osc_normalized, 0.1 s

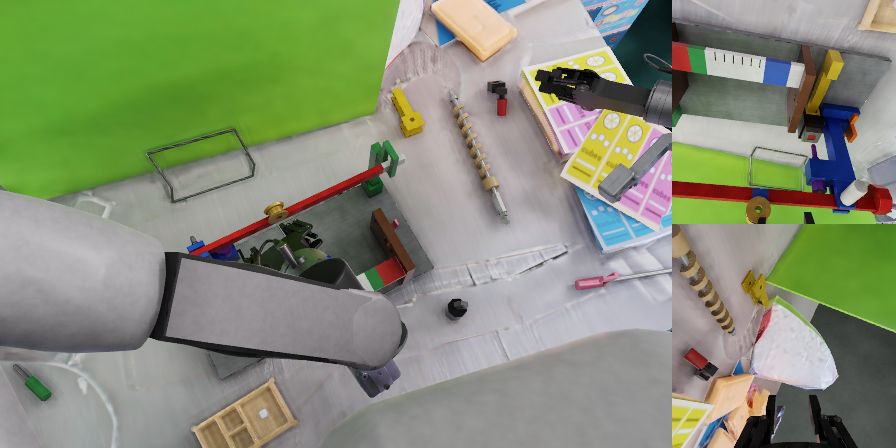R 481 -386 165, 70 62 -34, 8 42 91, 30. L 357 64 220, 59 17 -79, -33 94 -4, 36. Camera 117 64 928, 32 -11 -94, -32 -95 0

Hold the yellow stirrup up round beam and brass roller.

[0.052, 0.030, 0.002, -0.111, 0.019, 0.028, 0.16, -0.004, 0.046, 0.008, -0.046, 0.044, 0.090, -0.05]
